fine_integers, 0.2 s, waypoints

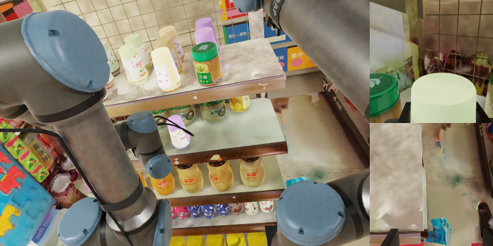R 378 -309 937, 47 -1 -88, 0 -100 2, 88. L 430 276 634, 81 57 -17, 58 -82 0, 63. Camera -287 -150 1231, 75 22 -62, 8 -97 -24
37755,-30888,93711,30331,123,7612,8759,42977,27601,63446,-20423,-6516,-17251,6302

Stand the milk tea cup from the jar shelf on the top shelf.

37756,-30887,93710,30331,124,7611,8760,41984,26504,63929,-20718,-6098,-17505,2252
